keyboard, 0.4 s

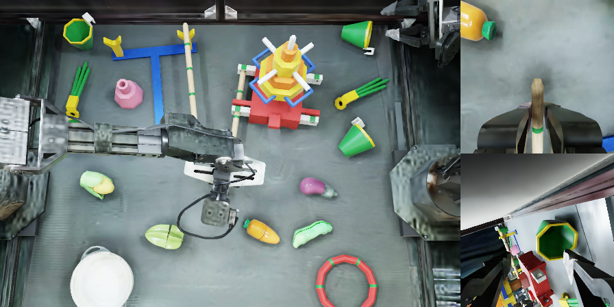R 358 829 526, -88 45 13, 40 87 -30, 58. L -3 870 176, 1 100 -7, -99 2 14, 9. Camera 908, 0 97 26, 100 0 0

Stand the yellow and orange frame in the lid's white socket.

R> x1 L> x9
